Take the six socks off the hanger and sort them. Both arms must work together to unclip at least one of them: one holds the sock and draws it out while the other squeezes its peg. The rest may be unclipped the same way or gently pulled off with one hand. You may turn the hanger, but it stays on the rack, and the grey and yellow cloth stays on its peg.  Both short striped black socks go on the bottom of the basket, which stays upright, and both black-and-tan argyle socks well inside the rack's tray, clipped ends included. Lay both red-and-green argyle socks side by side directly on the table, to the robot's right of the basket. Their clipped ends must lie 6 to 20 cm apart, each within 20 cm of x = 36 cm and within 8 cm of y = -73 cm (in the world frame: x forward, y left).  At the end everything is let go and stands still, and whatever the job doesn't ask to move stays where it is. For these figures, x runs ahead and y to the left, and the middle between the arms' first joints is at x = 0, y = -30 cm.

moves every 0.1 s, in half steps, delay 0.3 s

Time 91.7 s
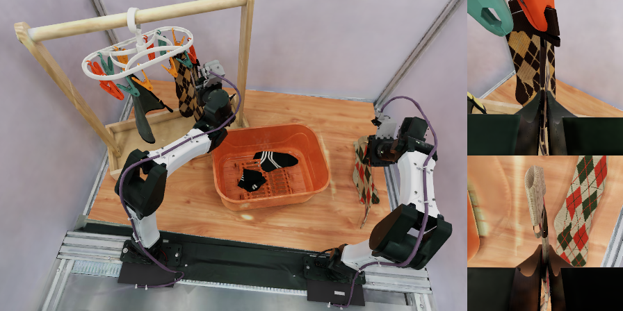C561 R620703359494586551600504506005 L475657410451491587587505550004

R501570516460508495496 L527562490494498494497
R500568520462508497496 L536536503489496489497
R498564522464508497496 L539514515485494485497
R496558524466508497496 L525494516489494485497
R496552528468508496496 L509486509493494486497
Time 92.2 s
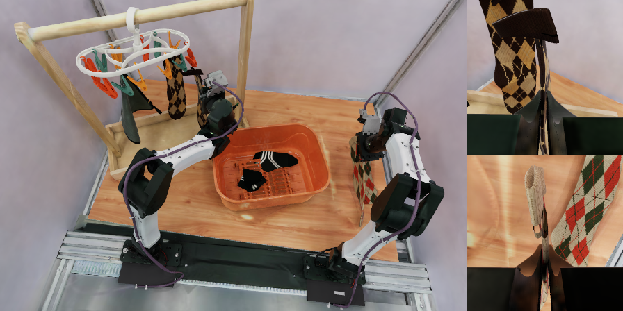C561 R621715368496594535600502507005 L479667408452493587587506548004

R494550531468508496496 L494500496495494492497
R494550529466508497496 L492504495498494494497
R495538510474508498496 L492492497502494494497
R494526494480506498496 L492488497504494494497
R494512476484506497530 L492486497506494494497
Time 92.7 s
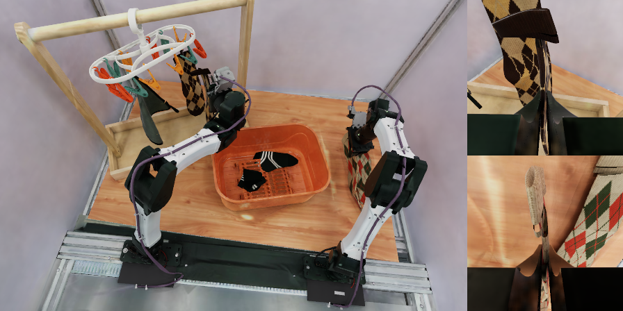C561 R621725379497598521600501506005 L483668410452501588588506548004

R496506474486506499530 L492484499505494492497
R496506476488506499526 L492484499505494492497
R496508476488506499500 L492484499505494492497
R496508478488506499500 L492484499506494494497
R496508478488506499500 L492482499506494494497
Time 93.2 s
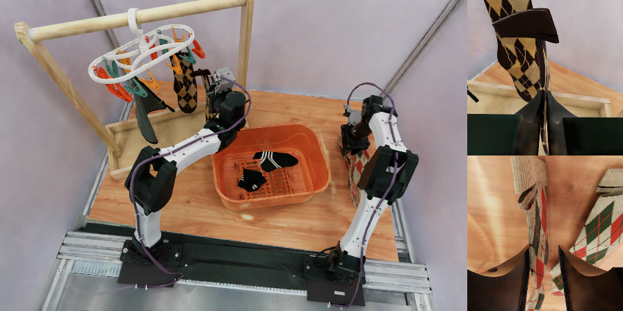C561 R620727381497598517600502506033 L483669410452501588588507548004

R496508478488506499500 L492482499506496494497
R496508478488506499500 L494482498506496494497
R496508478488506499500 L494484498506496494497
R483506481491502513500 L494482498506496494497
R471504488494500529500 L494482498506496494497
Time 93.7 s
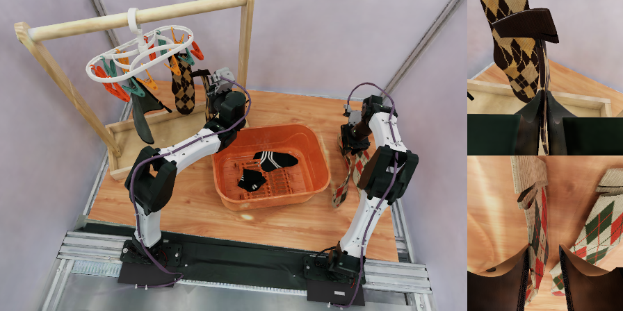C561 R620727380497599517600502505033 L483669410451501587587506548004

R461500495499498542500 L494484498506496494497
R456494499504498552500 L494484498506496494497
R460480495512496547500 L494484498506496494497
R465464491517498539500 L494482498506496494497
R475438488528496522500 L494482498506496494497
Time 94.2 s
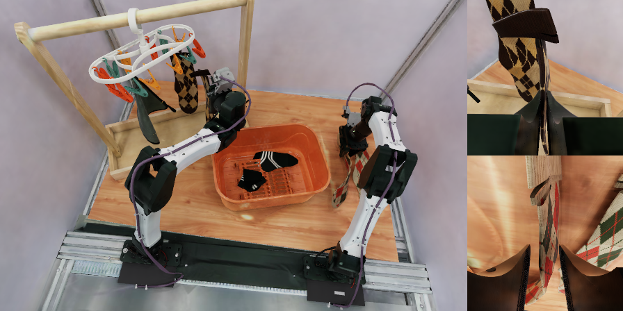C561 R616727379486598514599514504033 L483669410451501587587506548004

R483412481539496505500 L494484498506496494497
R491408491540496499500 L494484498506496496497
R502392502547500490500 L494484498504498496497
R507396508549504486500 L496484498504498496497
R506430500535504491500 L496484500504498496497
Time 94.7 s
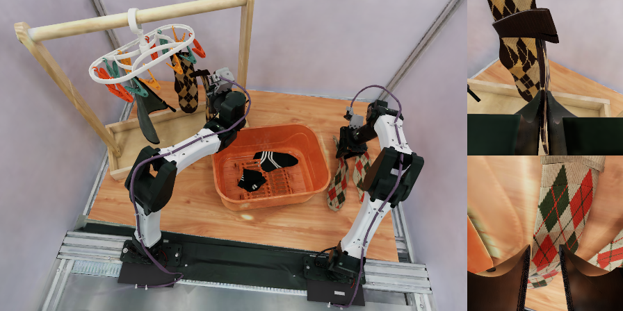C561 R612723376474595519597526504033 L483669410451501587587505549004

R508424497535510489508 L496484500504498496497
R510414503539516485508 L496484500504498496497
R510428499531516488506 L496484500504498496497
R510418499535518483506 L496486498
R510418505535518483506 L494486498
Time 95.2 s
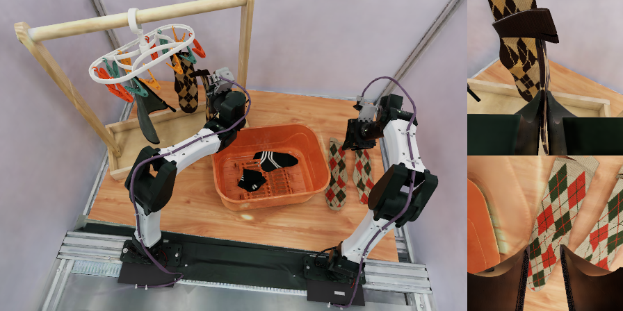C561 R612705376482589542598517507040 L483668410451501587587505549005

R508430501531518484500 L494490498
R504446502525512488500 L494490498
R502454504523510490505 L494488498
R504462502519508490505 L494490498
R502464502517508491500 L494490498
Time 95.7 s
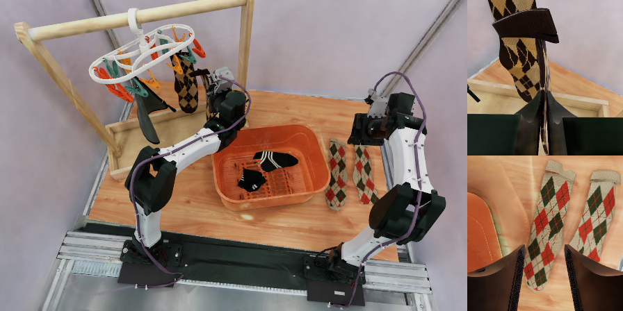C561 R613692375494582557600508499046 L483668410451501587587504549005

R500462502519508490500 L494488498
R500464502519506492500 L494488498
R502466502517506493500 L494490498
R502468502517506493500 L494488498
R502470504517506493500 L494488498
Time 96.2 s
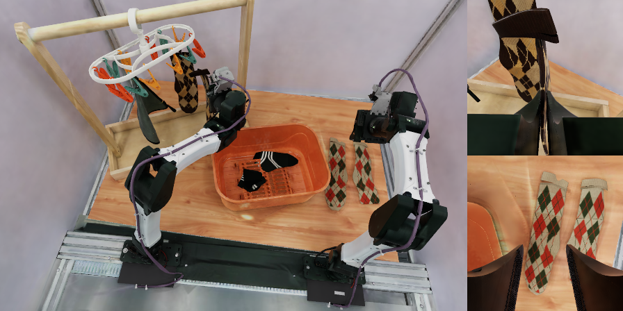C561 R613687375500578562600505495050 L483668410451501587587504549004

R502470502515504493500 L494488498
R500474502514502493500 L494488498
R502480504512502495500 L494488498
R500484504512500495500 L494488498
R500484504512500497500 L494490498
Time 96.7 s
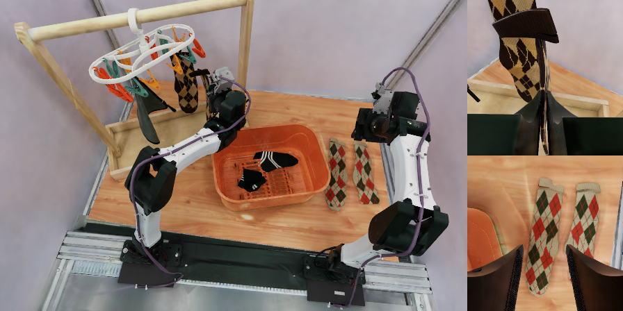C561 R613683375503576565600503492050 L483668410451501587587504549004

R500484504512500495500 L496490498
R500484504512500495500 L496490498
R500484504512500495500 L498492498
R500484504512500497500 L496492498
R500486504512500497500 L498492498
R500486504510500497500 L496492498
R500490504508500497500 L498492498
R500494502506500498500 L496492498
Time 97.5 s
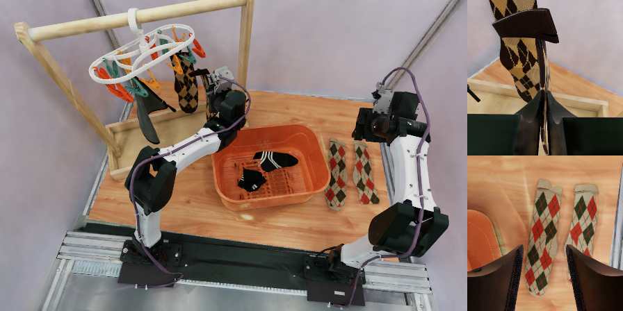C561 R613683375504575566600502492050 L483668410450501587587504550005

R500494502506500498500 L496492498
R500494502506500498500 L496492498
R500494502506500498500 L498492498
R500494502506500498500 L498492498
R500494502 L498492498
R500494504 L496492498
R500496504 L496492498
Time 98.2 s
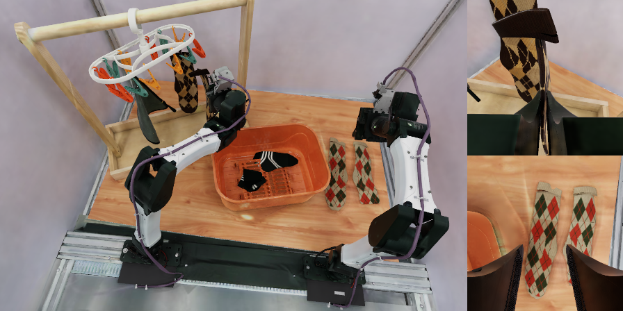C561 R613682375505574568600502492050 L483668410450501587587504550005

L498492498
L498492498
L498492498
L498492498
L498492498
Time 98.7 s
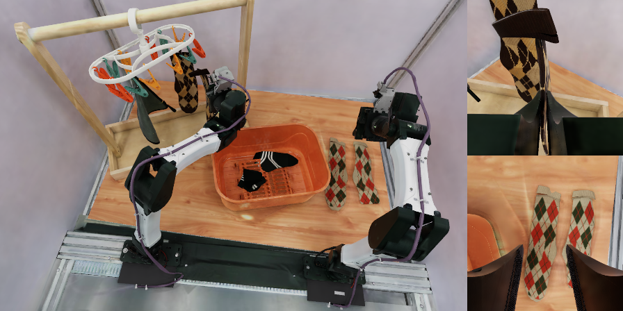C561 R613681375505572569600501492050 L483668410450501587587504550005

L498492498
L486514497503500492497
L475534494505502486496
L467556490506504479497
L459572491506506475496
L461576495508506473497
L468574496510508471497
L469582494506510471497
L471594494504512474496
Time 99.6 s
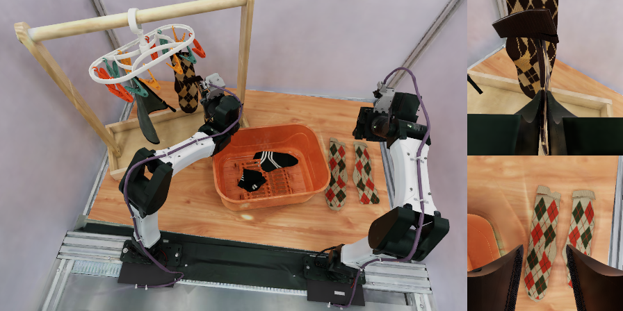C561 R613681375505572569600501492050 L476674408449504586586493551005

L469586494503508466496
L467572492505502458496
L467560490504496450497
L465564487500492446496
L460578481496490446497
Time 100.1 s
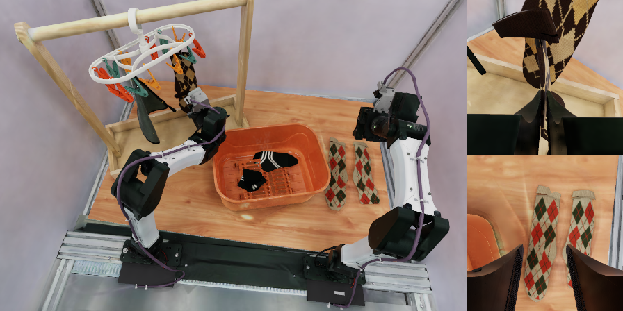C561 R613681375505572569600501492050 L469688407453510587584477548005

L458590479492490446497
L458598475490490447496
L458596475488490447496
L460592475490490445496
L460588473490490445496
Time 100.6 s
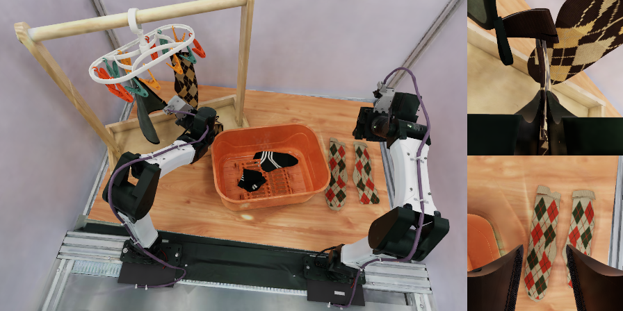C561 R613681375505572569600501492050 L462696406452524584569450553005

L462588473490490445497
L466588473490490445496
L472582474488488445496
L478576474486486445496
L480570473486486445496
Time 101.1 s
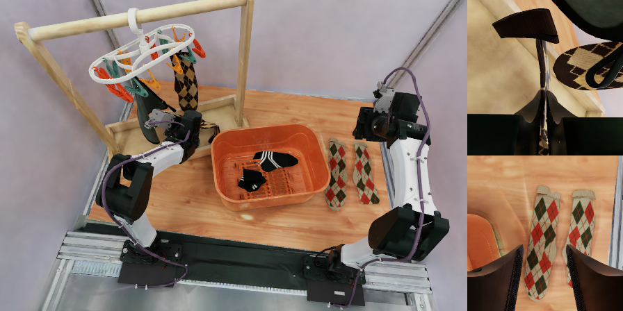C561 R613681375505572569600501492050 L453708404455541579544433560005

L482570471484484445496
L482570471484484445496
L482572469482484447496
L484574469482486447496
L484578469480486447496
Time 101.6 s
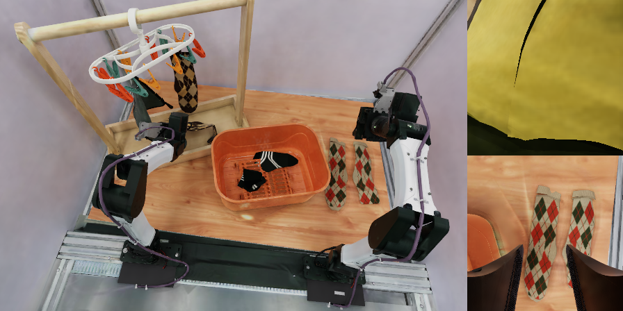C561 R613681375505572569600501492050 L447716403463558573514426566005

L492570471483490461497
L502562472484496475496
L510556473485500487531
L508554473485502493531
L504554474486502497526
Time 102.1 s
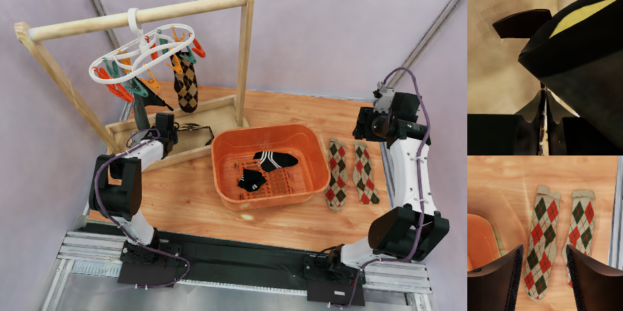C561 R613681375505572569600501492050 L443720402473568568487428568005

L502552474486502499500
L502552474486502499500
L502552474486502501500
L500552474486502501500
L507528457486504501500
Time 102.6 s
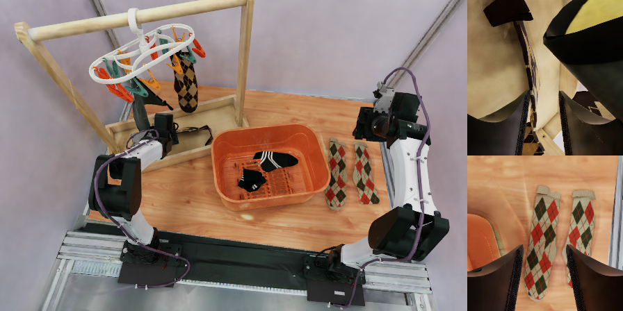C561 R613681375505572569600501492050 L444720402475569568484428568034

L514504441486502501500
L519478428486502501500
L526452426490502501500
L519458438495506514500
L510480451498510528500
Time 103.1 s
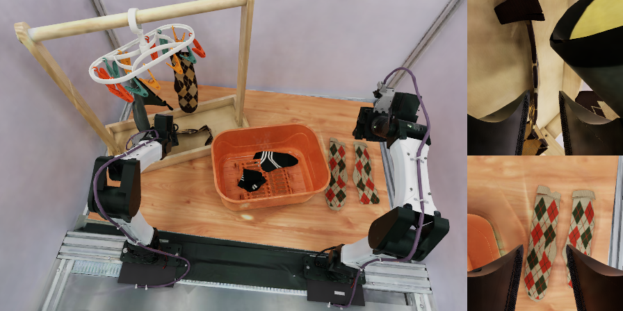C561 R613681375505572569600501492050 L445717398476571566484430569034

L505496465501512542500
L502504472502516552500
L500500476506516558500
L497488486513518559500
L497478492517518559500
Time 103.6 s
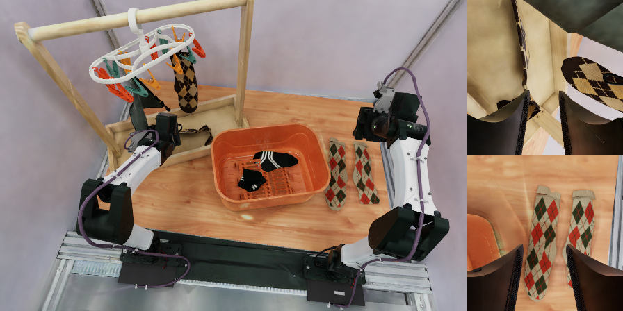C561 R613681375505572569600501492050 L450705392473564572495425566034

L498476494517518559500
L498474498517518559500
L500474500517518561500
L500474502519518561500
L500474504519518561500
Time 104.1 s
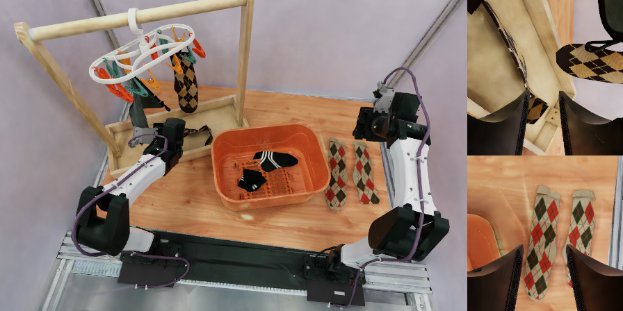C561 R613681375505572569600501492050 L452699390467548581525421556034

L500472506519518559500
L501468510521516559500
L503466512521518559511
L505466512523518558511
L507470514521520559515
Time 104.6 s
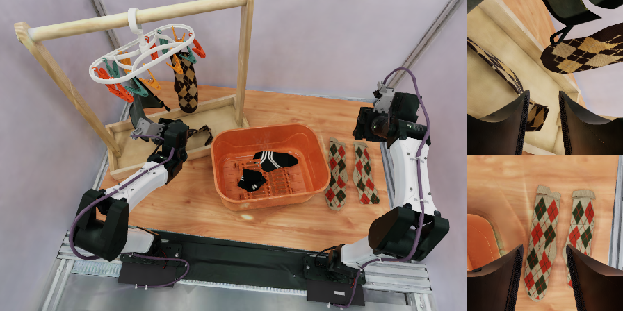C561 R613681375505572569600501492050 L453692392466527590554427542034

L509474515519520559507
L514482521517522559512
L514490523517522559507
L514494525515524561512
L512494525515522561508
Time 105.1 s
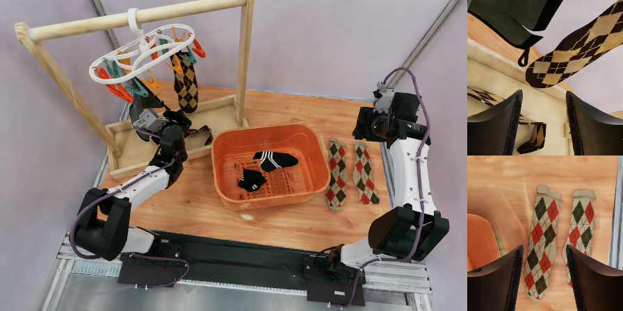C561 R613681375505572569600501492050 L454681395470503595576441526053

L512488525517524561512
L516486525519524561508
L516484525519526561512
L518482525521526561508
L520478525521526559512
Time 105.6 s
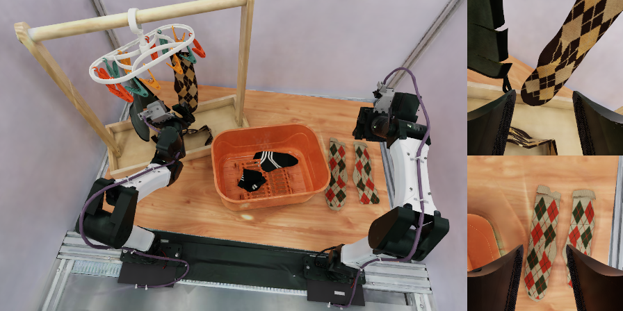C561 R613681375505572569600501492050 L455675400483486598593464511071

L524474526523526558508
L524480520517520545505
L521486514514516531500
L517496507510510519500
L512504505505506514500
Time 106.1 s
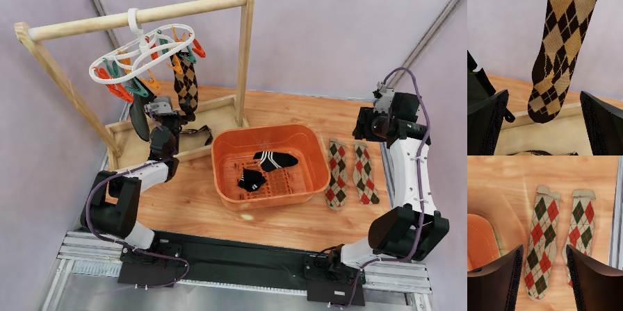C561 R613681375505572569600501492050 L456671404500475597600491497085

L506508506505504512500
L505510508503504510500
L505510508503504508500
L505510508503502508500
L505510508503502508500
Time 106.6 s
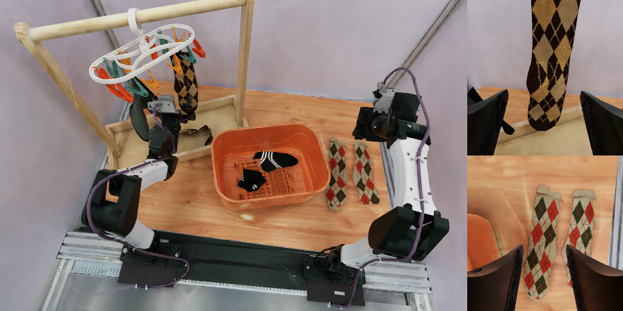C561 R613681375505572569600501492050 L458669404505472596600497494085

L505512508503502508500
L504512506503502508500
L504512506503502508500
L504512506503502508500
L504512506503502508500
L505512508502502506500
L504512506500502506500
L502508504
hold
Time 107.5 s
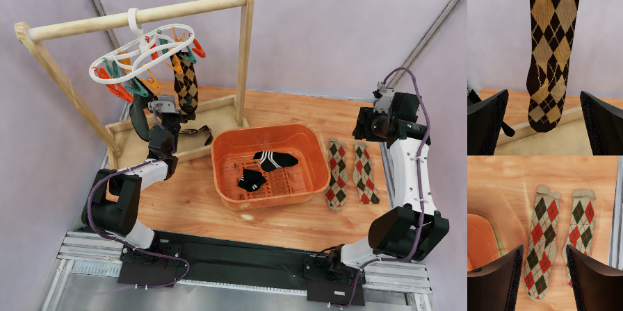C561 R613681375505572569600501492050 L458669404506472596600498493085

hold
hold
L502494520
L501488538
L502484556
L503488562
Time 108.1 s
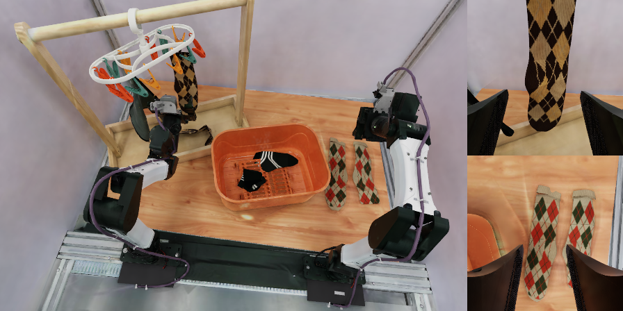C561 R613681375505572569600501492050 L458670405507472596600500493085

L505498562494500502500
L507504562492502503500
L507508562490502501500
L505508564490502501500
L505514544490502501500
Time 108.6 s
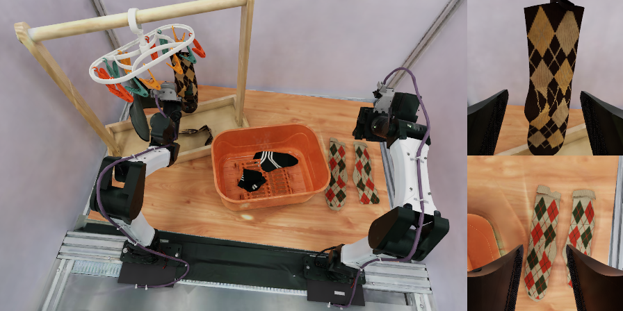C561 R613681375505572569600501492050 L459663416506467594600500493085

L504520526490502501500
L505526510488502501482
L502524506490500501482
L502520506490500501487
L502518504492500501500
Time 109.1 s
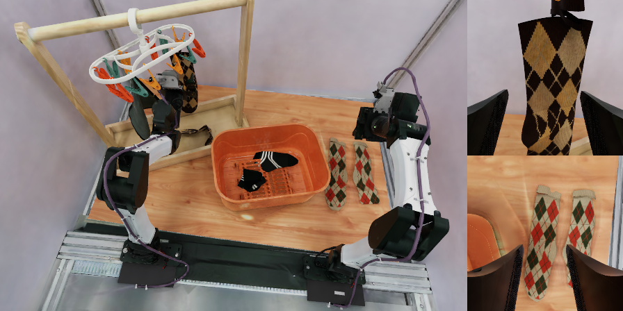C561 R613681375505572569600501492050 L459662424507468594600500493083

L502516504492500499500
L502514504494500498500
L502514504494500498500
L503514512494500498481
L504514520494500498481
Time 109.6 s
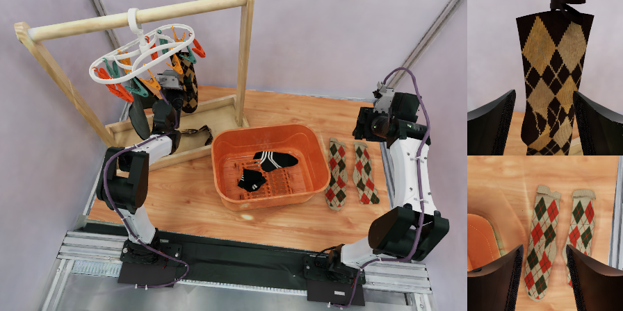C561 R613681375505572569600501492050 L459663424507469595600501493068

L504514532494500498469
L503518540492500501481
L503522538492500501478
L502522532492500501490
L502524520492500501494
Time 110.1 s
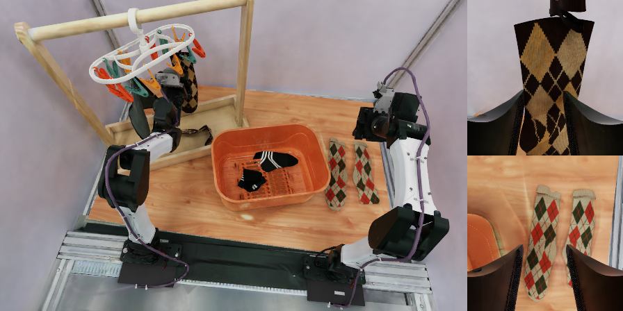C561 R613681375505572569600501492050 L460662427507468594600500493032

L503520512492502499500
L503518508492502499477
L502518506492502499477
L500518506492500499486
L500518506494500498500
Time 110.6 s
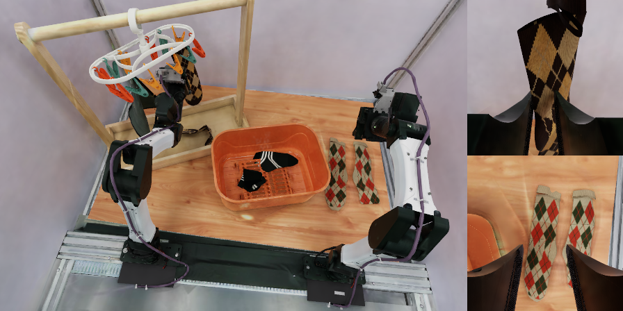C561 R613681375505572569600501492050 L460663430507469595600501493014

L502516506494500498500
L502516506494500498500
L508536499494500498497
L513556491494500498497
L517576485494500498497
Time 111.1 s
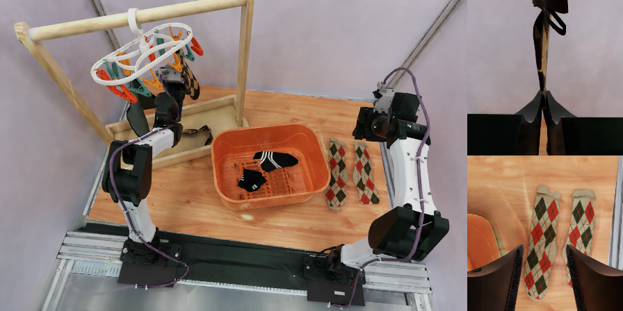C561 R613681375505572569600501492050 L460663431507469595600501493004

L518594479492500499497
L535596479488498499497
L549590482484498501497
L563574489480494502497
L568556495478492502497
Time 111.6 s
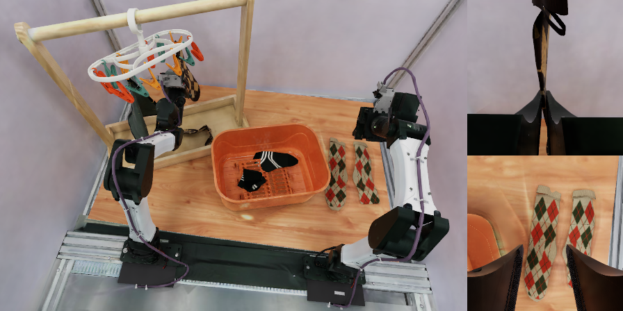C561 R613681375505572569600501492050 L460667429506466594600500493004

L564550501474488502497
L551536506476488504497
L539522509482486503497
L521518506486488503497
L516522505486490501497
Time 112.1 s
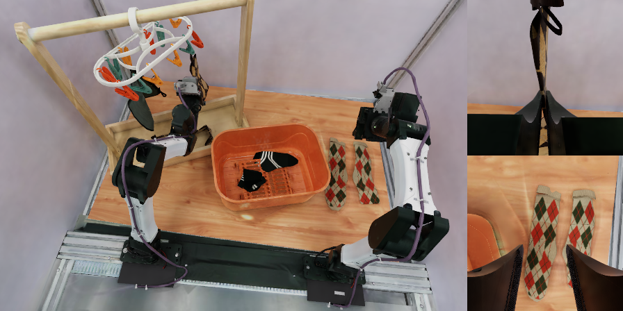C561 R613681375505572569600501492050 L474673427506473596600500494004

L518524503486492503497
L522520502488492503497
L526518502488494503497
L526518502488494501497
L524516502488494501497
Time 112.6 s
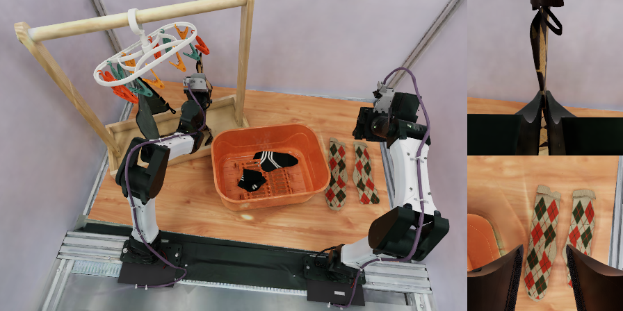C561 R613681375505572569600501492050 L477673428501476597600500498004

L520516502490494501497
L516518501492496503497
L512520499492498503497
L508520499492498503497
L508518499492498503497
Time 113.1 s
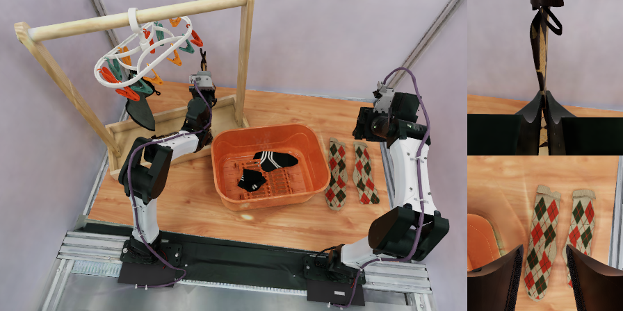C561 R613681375505572569600501492050 L481672428500478598600500500004

L508516499494498502497
L508516499494498502497
L508514499
L510514499
L510514499
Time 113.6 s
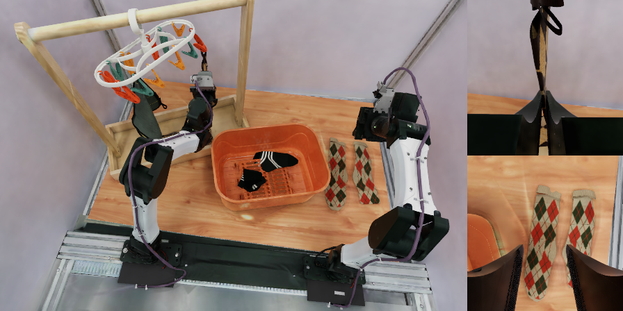C561 R613681375505572569600501492050 L481673428499479598600500501004

L510514499
L510514499
L510514499
L510514499
L506510500
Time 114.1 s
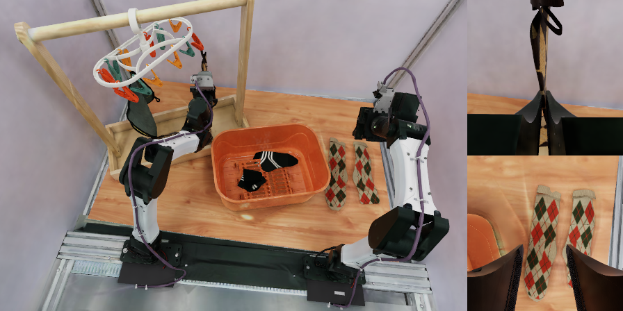C561 R613681375505572569600501492050 L481673428499479598600501501004

L500504500
hold
hold
hold
hold
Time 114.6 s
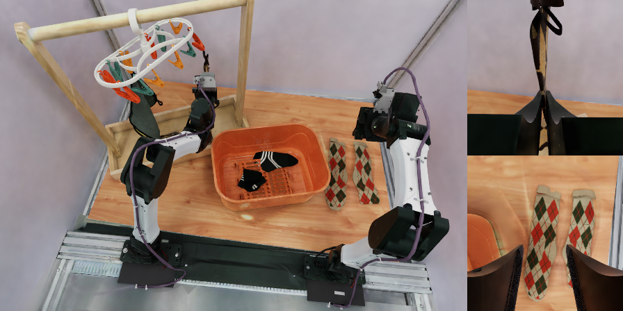C561 R613681375505572569600501492050 L482675428499482598600501501004

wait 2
L481514493497496490497
L463532487497492484497
L446548482494490476497
L438562475494488470497
L428558473493486464497
L428548471497484458497
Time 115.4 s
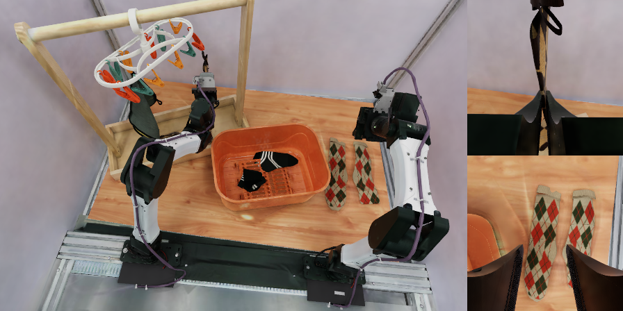C561 R613681375505572569600501492050 L481678427497483599600499503004

L430540471498480450497
L429536469498478444497
L429532469499476440497
L427532469499476438497
L427534467497474438497
